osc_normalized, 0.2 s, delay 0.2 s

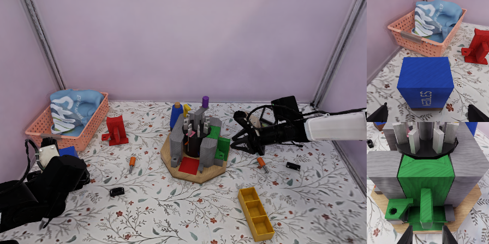R 395 -146 107, 25 83 -51, 96 -28 2, 32. L 254 360 138, 84 34 -42, 37 -93 0, 90. Camera -171 12 679, 76 2 -65, 2 -100 0

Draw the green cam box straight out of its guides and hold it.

[0.002, 0.001, -0.002, 0.000, 0.000, 0.000, 0.31, 0.000, 0.000, 0.000, 0.000, 0.000, 0.000, -0.92]
